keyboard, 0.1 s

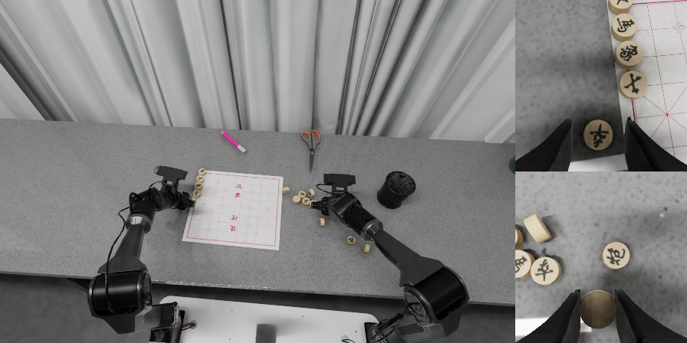R 239 851 449, 4 89 46, 100 -1 -7, 25. L -247 855 481, 12 85 51, 97 0 -24, 36. Camera 905, 0 82 57, 100 0 0

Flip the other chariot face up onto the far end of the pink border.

R> x7
